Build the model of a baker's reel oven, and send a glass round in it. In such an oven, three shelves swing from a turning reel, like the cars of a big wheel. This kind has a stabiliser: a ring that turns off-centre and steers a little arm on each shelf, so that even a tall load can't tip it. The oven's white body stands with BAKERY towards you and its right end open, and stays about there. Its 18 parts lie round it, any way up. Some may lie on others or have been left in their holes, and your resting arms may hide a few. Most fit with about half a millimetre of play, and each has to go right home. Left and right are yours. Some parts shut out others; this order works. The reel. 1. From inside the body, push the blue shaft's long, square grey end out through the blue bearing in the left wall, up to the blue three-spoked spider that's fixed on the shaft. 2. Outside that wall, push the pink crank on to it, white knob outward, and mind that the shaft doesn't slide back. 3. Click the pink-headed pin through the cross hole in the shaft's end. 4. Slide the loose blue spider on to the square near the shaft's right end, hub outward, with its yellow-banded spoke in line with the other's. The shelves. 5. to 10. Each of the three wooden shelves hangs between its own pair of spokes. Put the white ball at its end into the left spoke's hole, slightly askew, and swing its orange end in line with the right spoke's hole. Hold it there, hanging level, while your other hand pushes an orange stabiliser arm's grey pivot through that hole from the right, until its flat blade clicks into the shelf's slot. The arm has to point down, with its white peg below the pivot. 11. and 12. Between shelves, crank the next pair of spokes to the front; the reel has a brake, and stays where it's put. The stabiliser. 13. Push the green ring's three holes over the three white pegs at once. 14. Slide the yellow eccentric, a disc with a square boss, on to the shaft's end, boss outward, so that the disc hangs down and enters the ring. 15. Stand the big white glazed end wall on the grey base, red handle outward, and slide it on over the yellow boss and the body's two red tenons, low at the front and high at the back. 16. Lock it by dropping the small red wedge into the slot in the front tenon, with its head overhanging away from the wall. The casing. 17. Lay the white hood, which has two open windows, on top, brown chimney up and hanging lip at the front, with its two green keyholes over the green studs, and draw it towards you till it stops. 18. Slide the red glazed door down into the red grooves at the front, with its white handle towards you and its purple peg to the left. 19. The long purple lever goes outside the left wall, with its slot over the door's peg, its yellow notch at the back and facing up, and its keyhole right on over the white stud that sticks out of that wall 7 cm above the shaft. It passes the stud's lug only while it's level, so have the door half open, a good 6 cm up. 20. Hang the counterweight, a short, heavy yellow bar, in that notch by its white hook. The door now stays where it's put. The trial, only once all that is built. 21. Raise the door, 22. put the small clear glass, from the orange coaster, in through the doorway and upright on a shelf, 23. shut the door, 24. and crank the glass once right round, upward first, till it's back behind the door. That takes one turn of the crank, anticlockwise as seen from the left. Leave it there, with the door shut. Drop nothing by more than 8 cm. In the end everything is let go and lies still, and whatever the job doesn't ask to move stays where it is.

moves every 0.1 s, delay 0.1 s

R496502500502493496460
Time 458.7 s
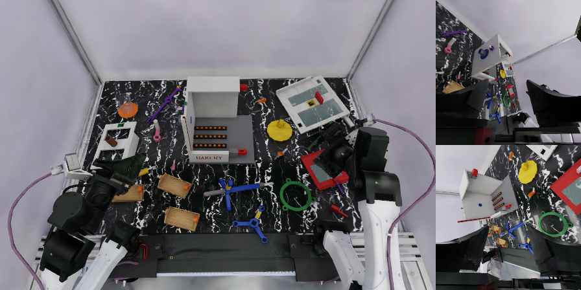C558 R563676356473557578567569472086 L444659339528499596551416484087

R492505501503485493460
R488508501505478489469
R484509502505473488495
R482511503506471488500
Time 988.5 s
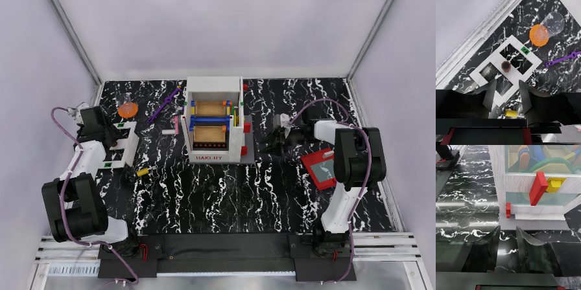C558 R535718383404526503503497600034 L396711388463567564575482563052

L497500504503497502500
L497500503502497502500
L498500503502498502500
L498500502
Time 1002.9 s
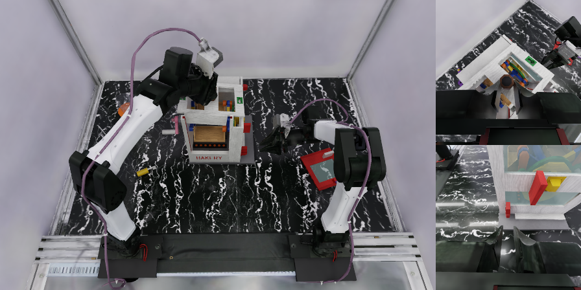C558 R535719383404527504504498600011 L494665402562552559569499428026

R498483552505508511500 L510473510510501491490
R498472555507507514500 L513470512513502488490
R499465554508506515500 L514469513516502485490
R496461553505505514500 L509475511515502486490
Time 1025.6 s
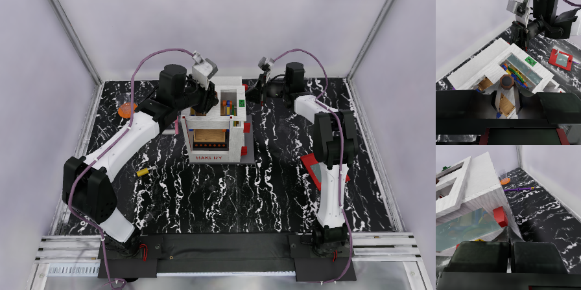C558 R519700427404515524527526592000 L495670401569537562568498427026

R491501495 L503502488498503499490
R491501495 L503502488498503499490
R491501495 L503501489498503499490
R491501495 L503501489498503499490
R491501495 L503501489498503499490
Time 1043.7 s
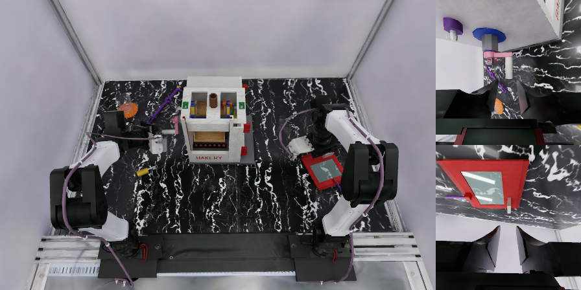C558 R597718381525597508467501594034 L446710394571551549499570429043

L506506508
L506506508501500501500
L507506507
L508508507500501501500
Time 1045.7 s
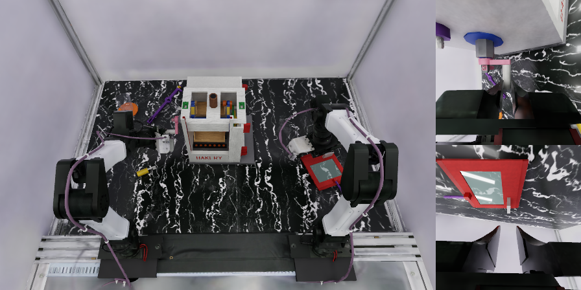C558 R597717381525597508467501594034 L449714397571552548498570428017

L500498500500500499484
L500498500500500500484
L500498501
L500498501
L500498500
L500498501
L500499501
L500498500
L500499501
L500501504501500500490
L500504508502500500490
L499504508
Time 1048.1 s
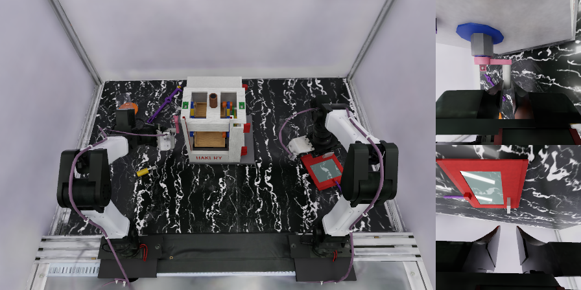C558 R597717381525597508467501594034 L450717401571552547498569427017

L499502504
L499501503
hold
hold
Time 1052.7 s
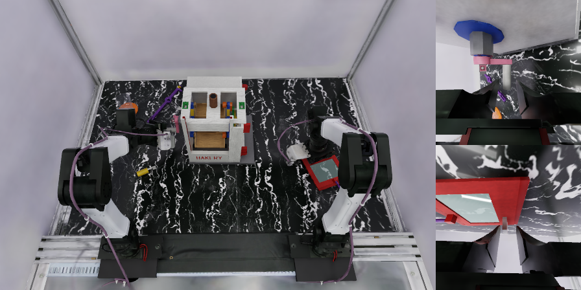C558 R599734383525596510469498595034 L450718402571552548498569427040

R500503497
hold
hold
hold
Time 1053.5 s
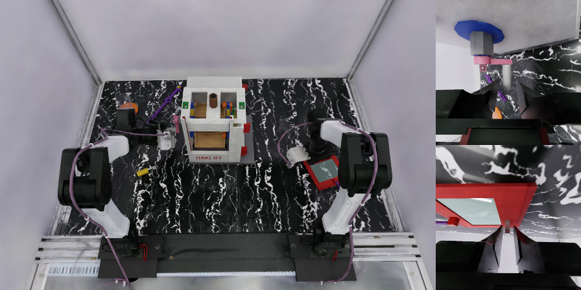C558 R599735382525596509468500595016 L450717402571552548498569428040

R500500500500501500491
R500500500500501500491
R500500500500500500491
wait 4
R502486494498503499491 L499500495499502500500
R504473488496506498491 L497498490499503500500
R504472488496506498491 L497499489498503500500
R503461502505508495491 L496498489498502500500
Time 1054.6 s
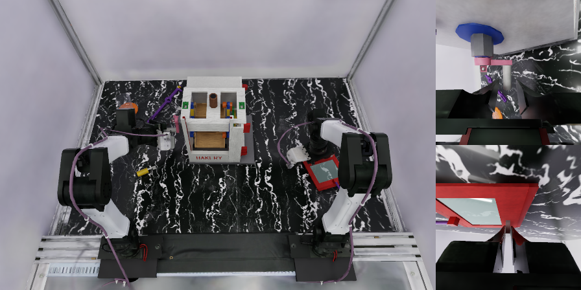C558 R599734381525597506470502595010 L450717401572552547497570428040

R502453517514509492491 L494501489497501500500
R502456520515508492491 L494503490496501500500
R499451527519508491491 L494504489496500500500
R495448529521508490491 L493504488495501499500
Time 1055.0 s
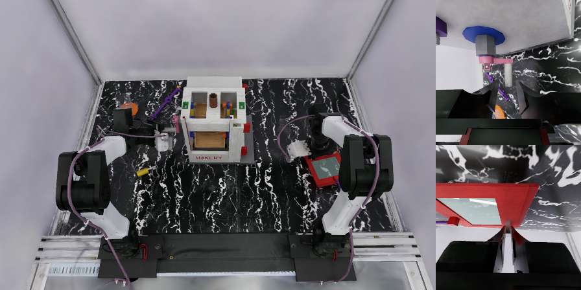C558 R600728382528596509477498597010 L449715400572551547496571429040

R495451527520507490491 L494503489495501499500
R492445527521507491491 L492503486495501499500
R491441527523508492491 L492502485494500499500
R490439527524508493491 L492500485495500499500
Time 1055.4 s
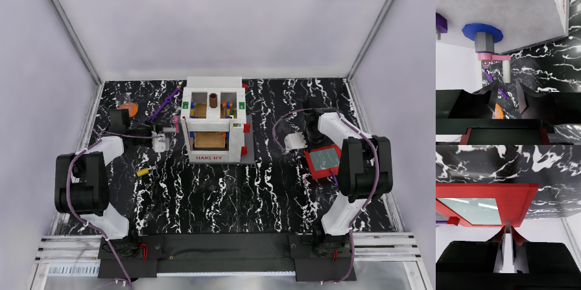C558 R597720388534592519482487598010 L447714398573551546496570429040

R487436525525507494491 L488500485493499499517
R486434523525508494491 L485501486491497499517
R487437520524508495491 L484502487490496499512
R486434519526508496491 L482500496488492498500
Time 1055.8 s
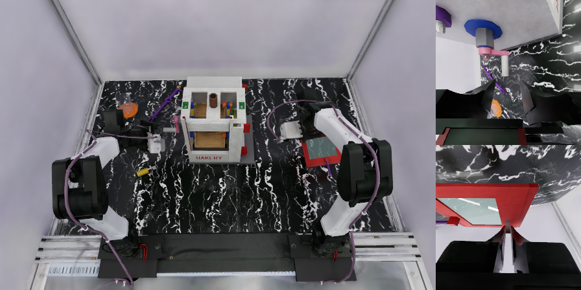C558 R593709394538587532487471595010 L443713395572553546497568426056

R485433515526508497491 L480498504487488498500
R488438511524508497491 L481499506488487498500
R486435512525508499491 L478505514484483497500
R486434510526508499491 L476512520480479497500
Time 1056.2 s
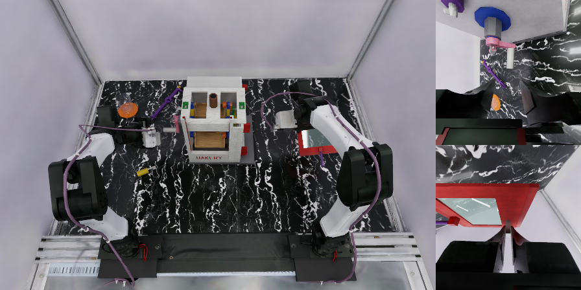C558 R588698398541580544491456589010 L439710397570553548504564423056

R484430507528509501491 L476514528478477497500
R482426505529509502491 L477518530476476496500
R485430503527508502491 L481519522478479497500
R486430501528509504491 L485519521478479496500
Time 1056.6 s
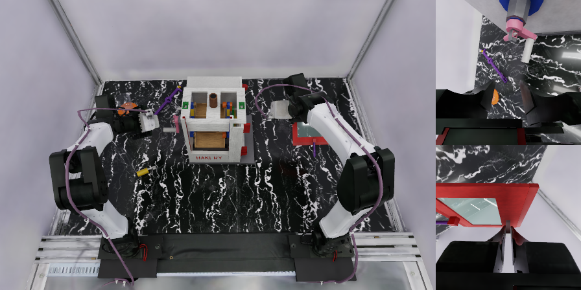C558 R582687401542572555496441581010 L434709407563557553520554418056

R486431497528510505491 L488519522478479495500
R488436496526509505491 L489518520480481496500
R486432494528509507491 L493519523480481495500
R486430492529509508491 L496520523479480495500
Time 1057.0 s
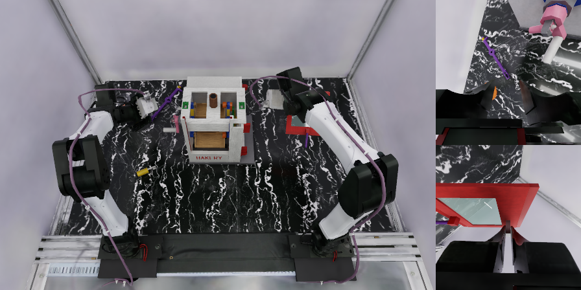C558 R577676401542564564503428570010 L430710415557561555536542417056

R489437492526509507491 L497518520482482496500
R487435490528509510491 L498519523481480495500
R486434487529510513491 L499521524480479494500
R491443488525509511491 L499519519483482496500
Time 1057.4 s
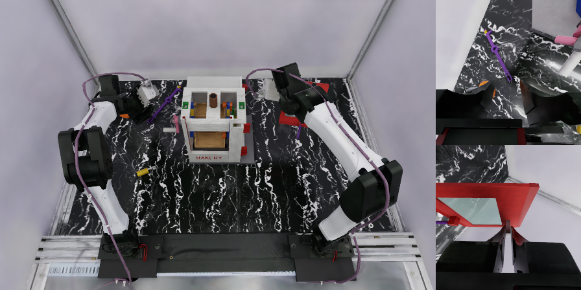C558 R572665400541556572511418557010 L430711423553564556550530419056

R488440486527508513491 L501521522484481495500
R487441484527509515491 L503522521483480495500
R481441483528508518491 L506520532484479494500
R476440483529507521491 L508522536485479494500
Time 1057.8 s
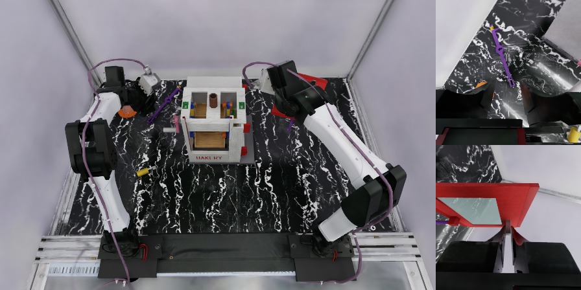C558 R566657398539548579522413543010 L430712432549566557563519425056

R475447483527506522491 L510525533485479494500
R476452482526506523491 L511527530485479494500
R476458484525508526491 L511526527486480494500
R476462485525509528491 L511526524487480494500
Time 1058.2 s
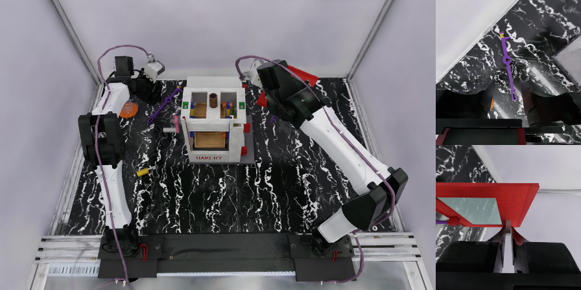C558 R556650395532542585536412530010 L434715444545567559575508434056

R477465487525510531491 L508525517489483496500
R476470488524511532491 L506523512490486497500
R473474490523511534491 L502519505492490499500
R470475491523511535491 L500516503495493501500
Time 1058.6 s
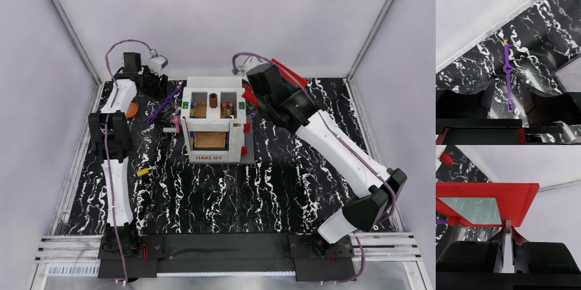C558 R548648392528538588556419518010 L438718451542568560582500443056

R464479492522510536491 L498515500495495502500
R459484493520509535491 L498515499496496503500
R469484496517507528491 L499514499496497503500
R468484495516507528491 L499514500496497502500
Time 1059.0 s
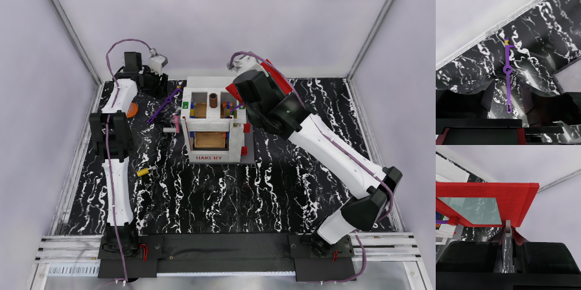C558 R537649389523536591575435507010 L438718451541569560584498446056

R467482493517507530491 L499513499497497502500
R473480494515507525491 L500511499497498501500
R467483492515505526491 L499507499
R465484492514505527491 L499503499
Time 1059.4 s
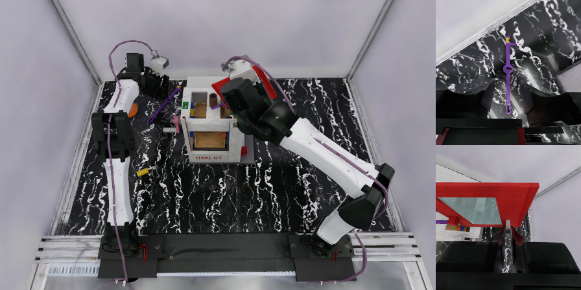C558 R528651386518534592586449502010 L438721451538571560585498448056

R473481493513505523491
R468484490512504523491
R466485489511504523491 L500498501
R473483491511504520491 L500498501
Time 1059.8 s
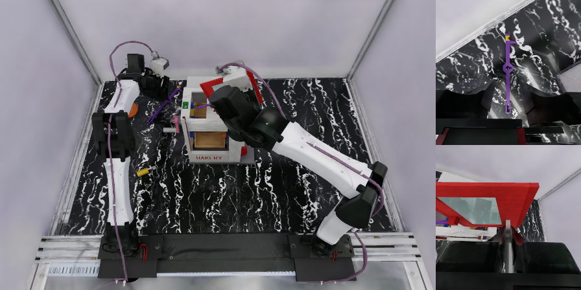C558 R519653384513533593593463500010 L437722451538572559585498448056

R471482489511504521491
R475480490511504521491
R475479489511504521491
R481479492510504517491
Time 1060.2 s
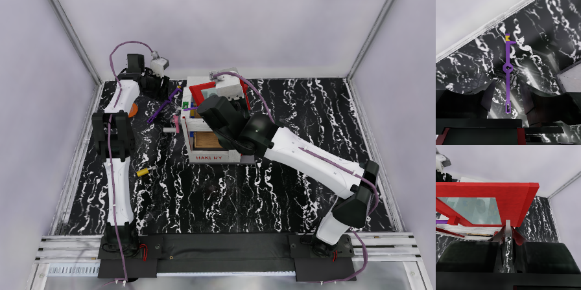C558 R510655380508533594597474501010 L437722451538572559585498448056

R484480493509504516491
R487480495508504514491
R487480494508504514491
R486479494508504513491
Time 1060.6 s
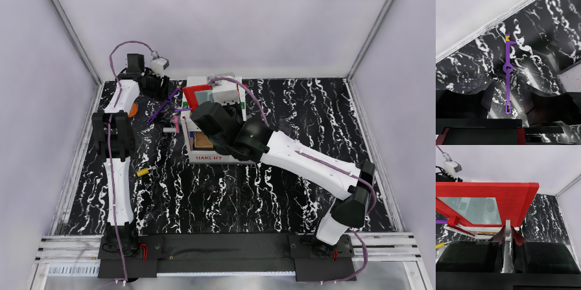C558 R506656377505532595598482501010 L437722451538572559585498448056

R487479495508504513491
R489478495508504512491
R491477495508504512491
R491476495508504511491
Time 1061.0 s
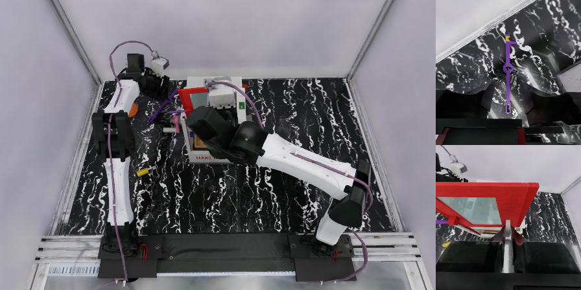C558 R502658376503532595599487501010 L437722451538572559585498448056

R493476496508504510491
R495476498508504509491
R498476499508504508491
R498477499508503508491
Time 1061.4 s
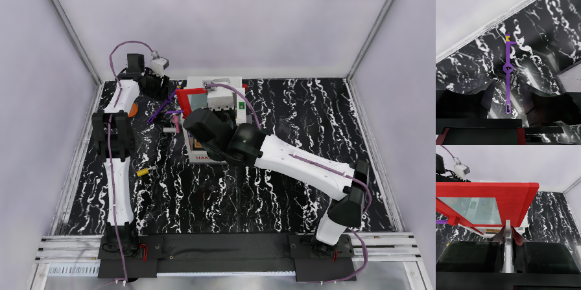C558 R500657375503532595599489501010 L437722451538572559585498448056

R498477499508503508491
R498477499507503508491
R498479499506503508491
R498482499505502507491
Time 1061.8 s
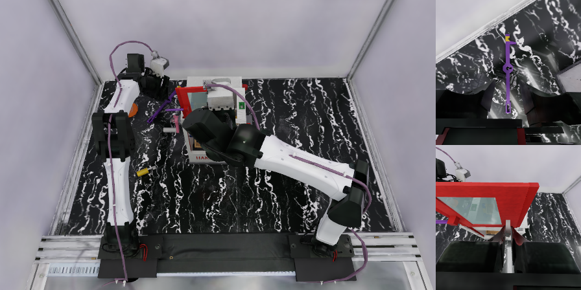C558 R500656375504529596600491499010 L438722451538571559585498448056

R499486499503501505491
R502493500
R504497500
R504499500
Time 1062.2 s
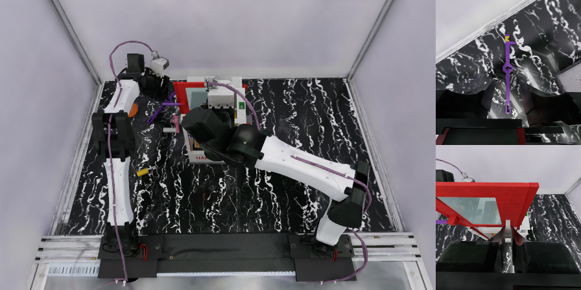C558 R499652375503525597600497498010 L438722451538571559585498448056

R504500500
R504500500
R504500500
R504500500
R503500499
R502500499
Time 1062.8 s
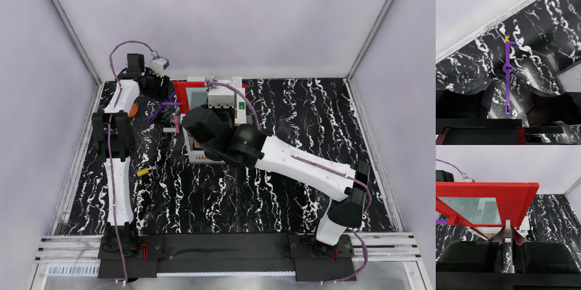C558 R499652375503525597600497498010 L438722451538571559585498448056

hold
hold
hold
hold
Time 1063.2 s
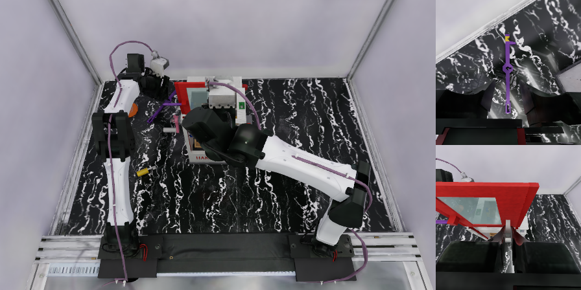C558 R500652374503526597600496498010 L438722451538571559585498448056

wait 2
R498504501500499502491
R496506503501499503491
R496506503501499503491
R497511503
R498516504499499500491
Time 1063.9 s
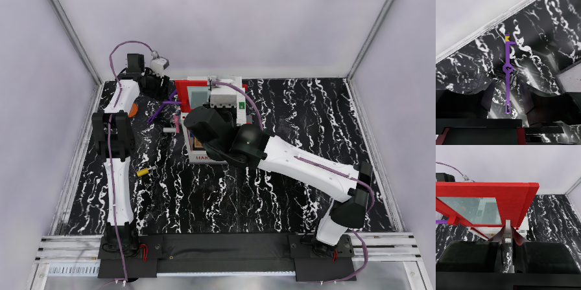C558 R500650374502525597600499498010 L438722451538571559585498448056

R499519504
R498517504
R498514504
R498512504
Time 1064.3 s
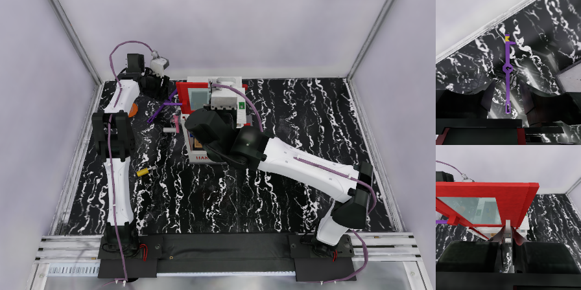C558 R500653374503525597600499498010 L438722451538571559585498448056

R498511503
R498511503
R498510503
R497506502
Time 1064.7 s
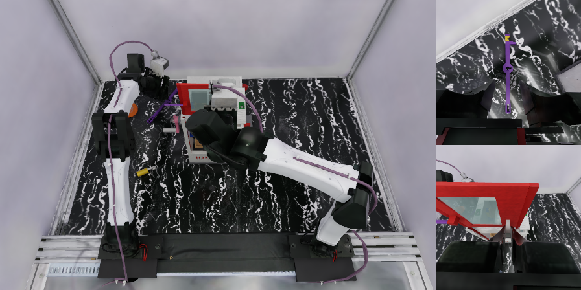C558 R500654375502525597600499498010 L438722451538571559585498448056

R497503501
R498502500
hold
hold
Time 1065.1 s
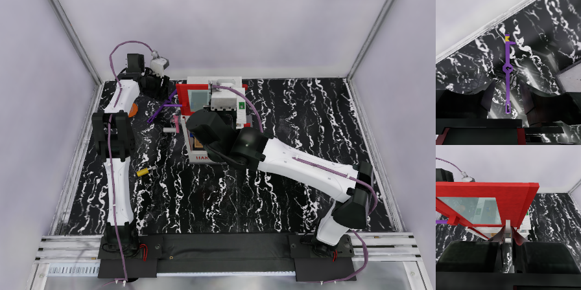C558 R499655375501525597600499499010 L438722451538571559585498448056

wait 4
R500503500
R500504500
R500504500
hold
hold
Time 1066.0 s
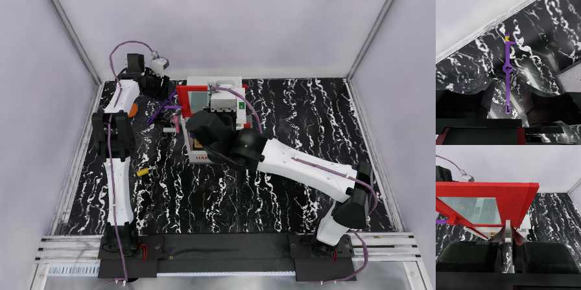C558 R500656375502526597600498499010 L438722451538571559585498448056

R499498500
R499498500
R499498500
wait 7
R499500500
R499502500
R500503500
R500505500
R501507500
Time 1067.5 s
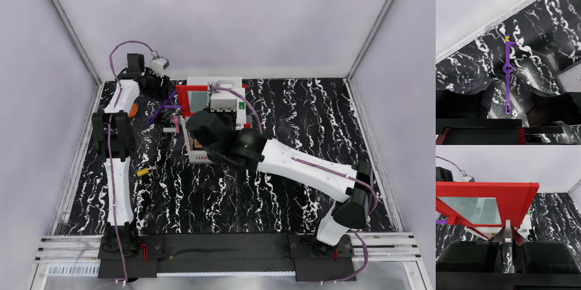C558 R499656375501525597600499499010 L438722451538571559585498448056

R502509500
R502508499
R502505499
R502503499
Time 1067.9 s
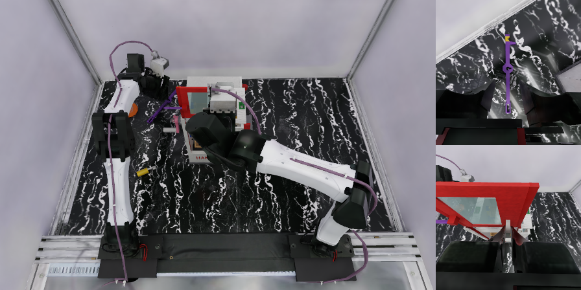C558 R499658376502526597600499499010 L438722451538571559585498448056

R503503499
R503503499
R503503499
R503503499
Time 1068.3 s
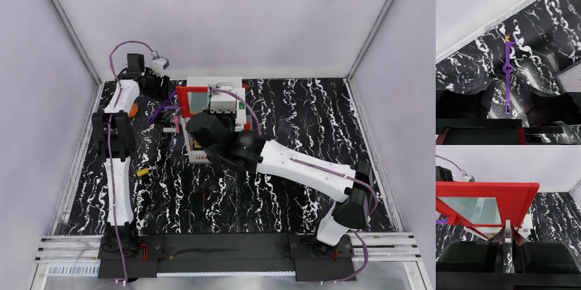C558 R499658376501525597600500499010 L438722451538571559585498448056

R503502499
R502502499
R502502499
R502501499
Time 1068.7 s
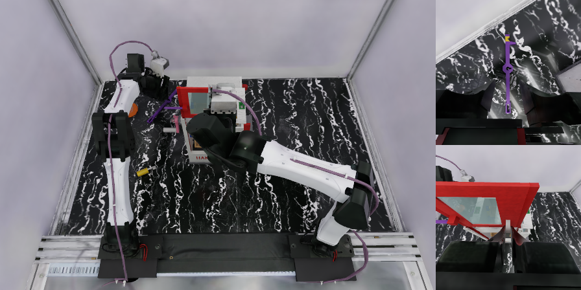C558 R499658375501525597600500499010 L438722451538571559585498448056

R502501499
R502501499
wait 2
R499500500
R498499501
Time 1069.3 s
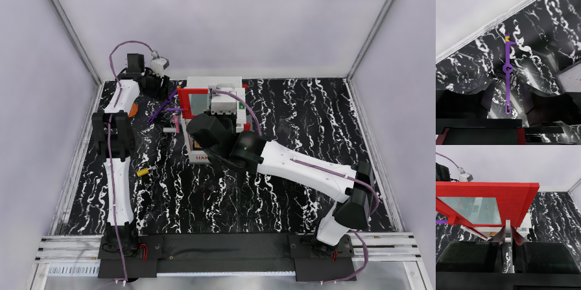C558 R500659375502526597600498498010 L438722451538571559585498448056

R498502501
R498504501
R499507501
R499508501500500500491
R499505501
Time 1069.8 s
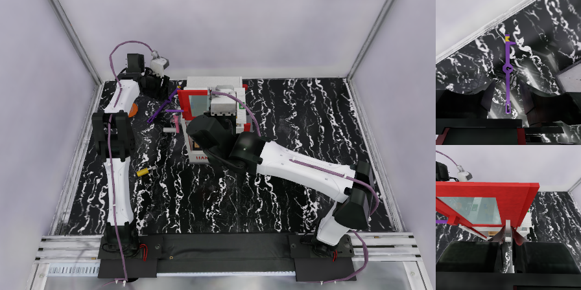C558 R500661375502526596600497499010 L438722451538571559585498448056

hold
hold
hold
R499500500501500498491
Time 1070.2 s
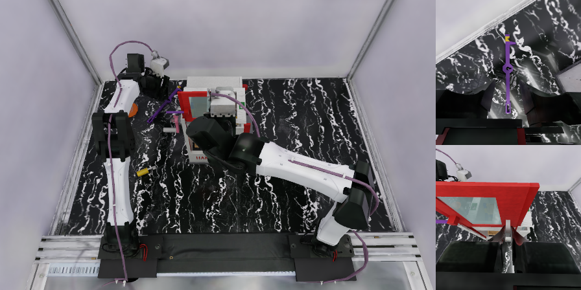C558 R500662375502527596600496499010 L438722451538571559585498448056

R499500501501500495491
R497503501501499497491
R496506503501500500491
R496511503501500500491
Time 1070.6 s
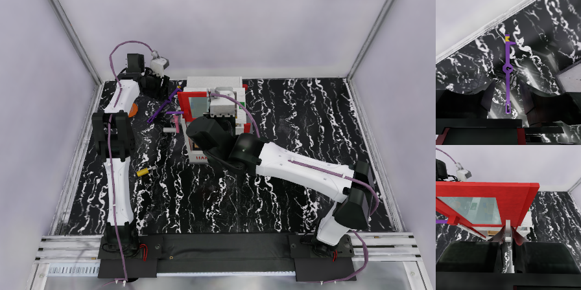C558 R500662375502526596600495499010 L438722451538571559585498448056

R496513503501500499491
R495515503
R495514503502500501491
R494514503502500503491
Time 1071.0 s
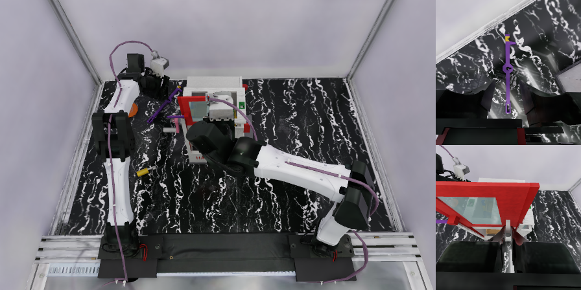C558 R500667375503526596600494499010 L438722451538571559585498448056

R493515503503500504491
R492521504502500504491
R492527504502499504491
R494534503501499502491
